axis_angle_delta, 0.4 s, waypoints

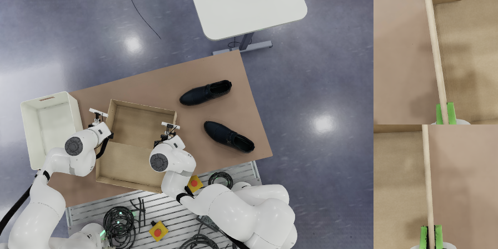R 346 -111 93, 28 -13 -95, -42 -91 0, 10. L 482 180 91, 28 -13 -95, -42 -91 0, 7. Camera 199 -155 1445, 15 -4 -99, -25 -97 0

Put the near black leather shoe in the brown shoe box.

right position: 0.0 -0.3 4.5; rotation: 0.26 -0.16 0.95 0.6; gripper: 6.9
left position: 0.0 0.0 0.0; gripper: 0.0
